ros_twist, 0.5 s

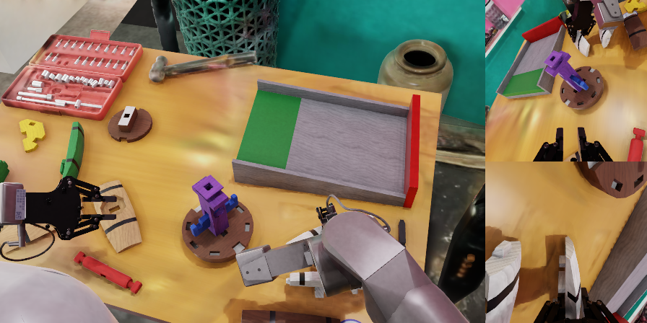R 426 -214 27, 58 8 -81, 74 37 57, 19. L 353 112 134, 41 -78 -47, -85 -15 -51, 18. Camera 12 -202 725, 60 17 -78, 19 -98 -8

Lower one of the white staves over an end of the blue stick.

right_twist: {linear: {x: -0.003, y: 0.000, z: 0.040}, angular: {x: 0.00, y: 0.00, z: 0.00}}
right_gripper: {position: 0.000}
left_twist: {linear: {x: 0.062, y: 0.003, z: 0.006}, angular: {x: 0.02, y: 0.31, z: 0.08}}
left_gripper: {position: 0.018}
